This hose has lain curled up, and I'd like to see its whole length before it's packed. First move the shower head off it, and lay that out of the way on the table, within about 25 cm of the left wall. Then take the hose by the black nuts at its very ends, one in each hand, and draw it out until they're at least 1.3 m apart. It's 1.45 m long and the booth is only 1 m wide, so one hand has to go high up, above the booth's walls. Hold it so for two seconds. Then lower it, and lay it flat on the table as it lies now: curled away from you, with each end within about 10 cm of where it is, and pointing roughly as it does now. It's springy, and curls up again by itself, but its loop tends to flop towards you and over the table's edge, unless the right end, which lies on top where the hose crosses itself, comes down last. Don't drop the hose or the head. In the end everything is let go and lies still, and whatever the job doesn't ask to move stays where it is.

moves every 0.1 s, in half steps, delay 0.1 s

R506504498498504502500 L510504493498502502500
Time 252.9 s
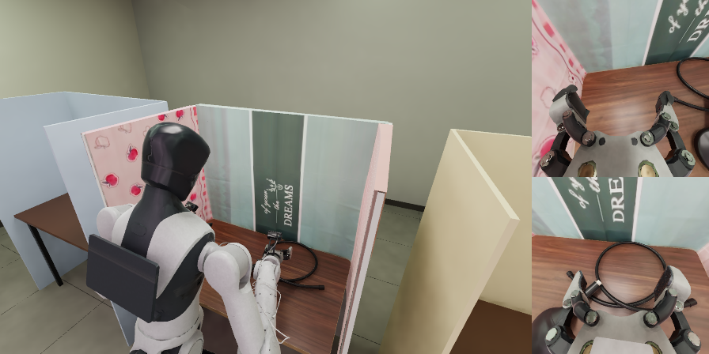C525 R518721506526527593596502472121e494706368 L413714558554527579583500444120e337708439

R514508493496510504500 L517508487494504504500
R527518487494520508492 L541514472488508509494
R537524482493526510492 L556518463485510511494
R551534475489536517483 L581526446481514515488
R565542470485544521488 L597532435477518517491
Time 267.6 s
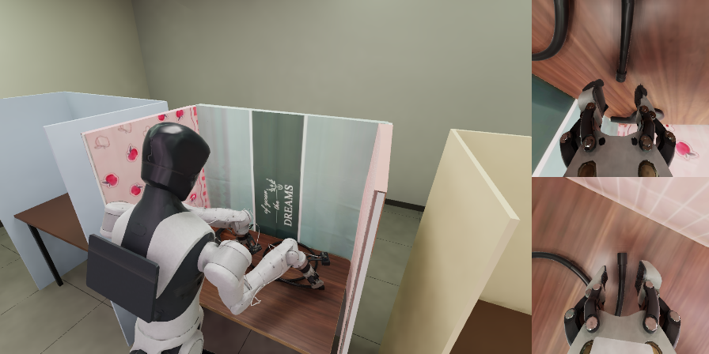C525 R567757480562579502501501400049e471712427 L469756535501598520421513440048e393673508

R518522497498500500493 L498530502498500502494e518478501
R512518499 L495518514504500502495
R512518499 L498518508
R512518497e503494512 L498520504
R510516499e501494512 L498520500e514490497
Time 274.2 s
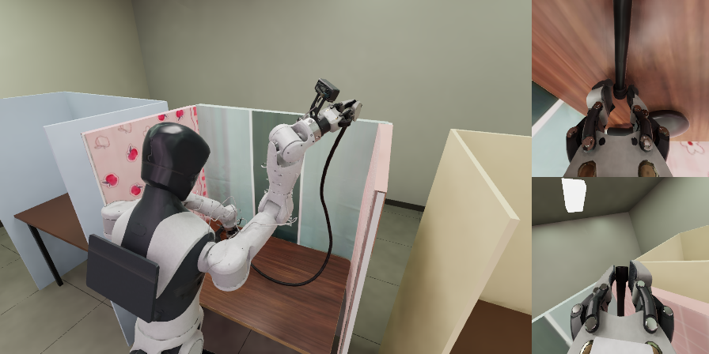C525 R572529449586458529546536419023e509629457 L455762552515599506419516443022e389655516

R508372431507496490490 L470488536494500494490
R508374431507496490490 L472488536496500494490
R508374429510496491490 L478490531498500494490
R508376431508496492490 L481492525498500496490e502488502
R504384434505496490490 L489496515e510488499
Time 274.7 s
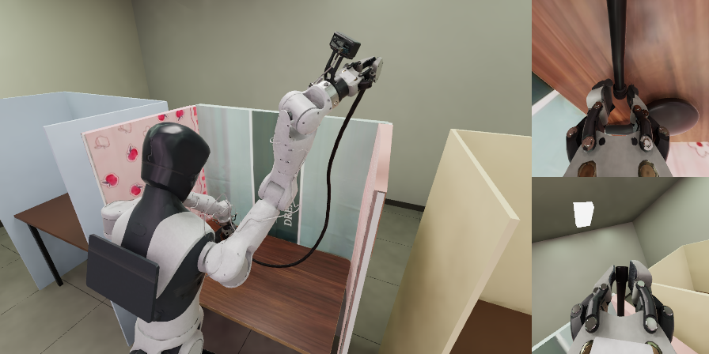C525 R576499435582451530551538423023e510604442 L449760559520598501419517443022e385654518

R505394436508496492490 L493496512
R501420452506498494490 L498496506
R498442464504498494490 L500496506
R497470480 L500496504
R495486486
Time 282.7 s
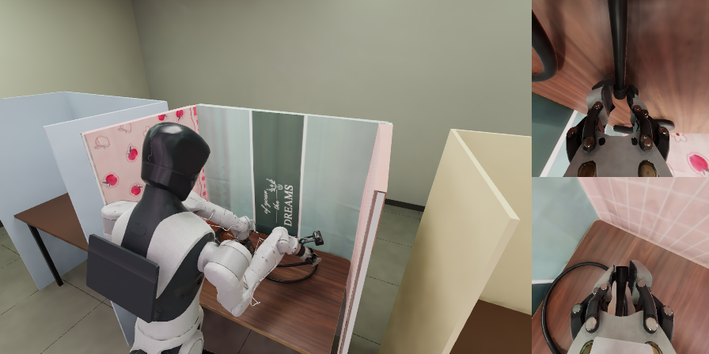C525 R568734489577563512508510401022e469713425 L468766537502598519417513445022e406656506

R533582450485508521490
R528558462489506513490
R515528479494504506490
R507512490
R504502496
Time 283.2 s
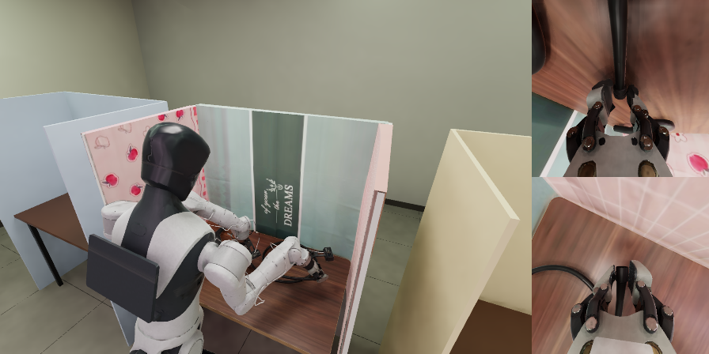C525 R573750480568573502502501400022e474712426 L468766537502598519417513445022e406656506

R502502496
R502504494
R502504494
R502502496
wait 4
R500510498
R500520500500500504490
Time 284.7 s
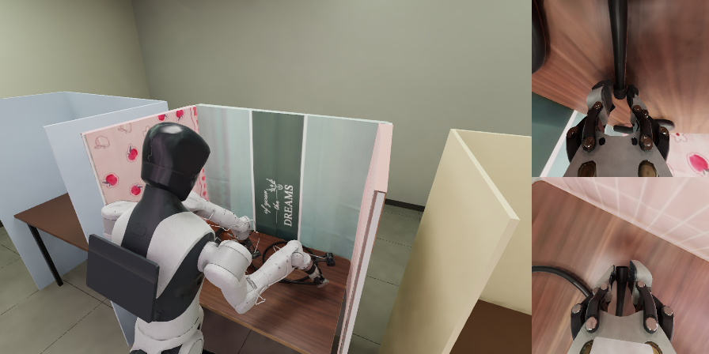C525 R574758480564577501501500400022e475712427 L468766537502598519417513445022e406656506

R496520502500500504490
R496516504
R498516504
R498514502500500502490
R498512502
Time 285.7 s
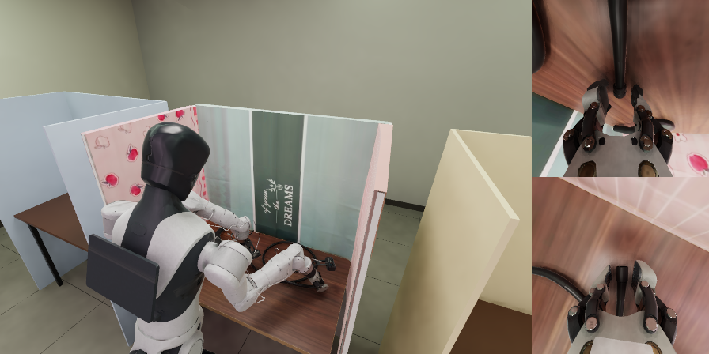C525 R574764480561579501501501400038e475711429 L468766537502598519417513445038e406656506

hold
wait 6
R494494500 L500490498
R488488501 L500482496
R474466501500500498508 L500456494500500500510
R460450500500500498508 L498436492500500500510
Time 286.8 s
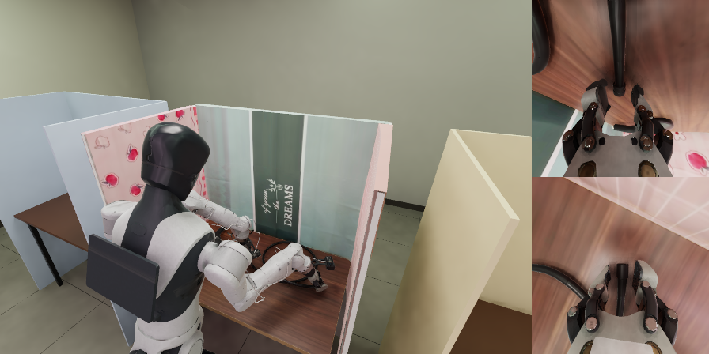C525 R572762480561579501501500400041e474711429 L468763536502598519417512445041e405653507

R450436501502498498535 L499420490500500500537
R446432499502498500531 L497414488500500500532
R458446500502500500523 L500432492500500500522
R472462504502500498508 L500452498500500498505
R486482501 L498478498
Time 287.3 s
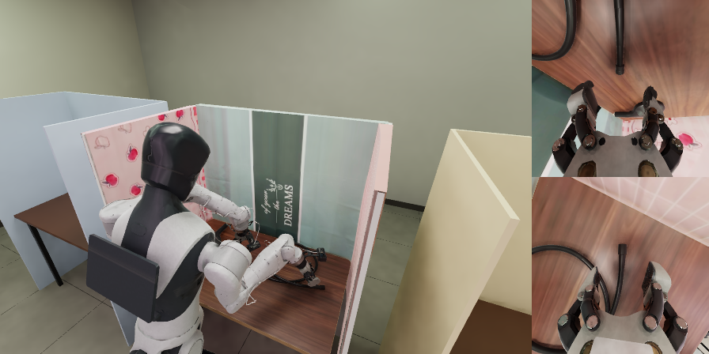C525 R561749480561579501501501400078e466712427 L468747533502598519417512445079e402640511

R494492500 L498490502
hold
hold
hold
hold
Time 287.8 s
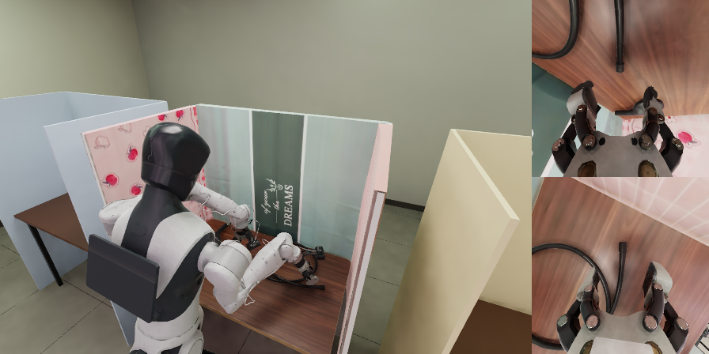C525 R560747480561579502501501400080e464712427 L468745533502598519417512445079e401638511

hold
hold
hold
hold
hold
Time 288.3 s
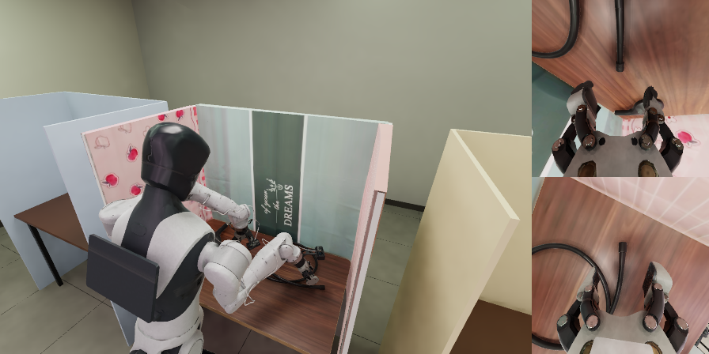C525 R560747480562579502501501400080e464712427 L468745533502598519417512445079e401638511

hold
hold
hold
hold
hold
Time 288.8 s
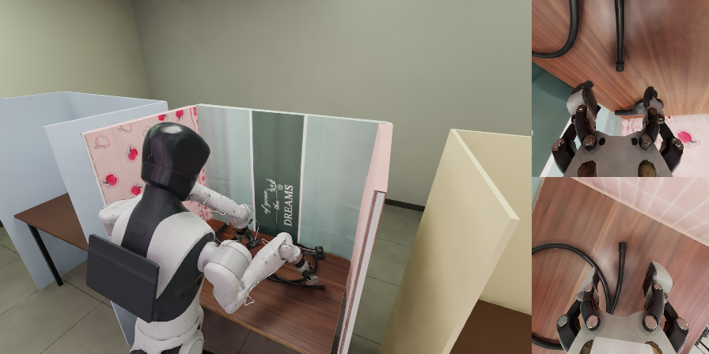C525 R560747480562579502501501400080e464712427 L468745533502598519417512445079e401638511

done
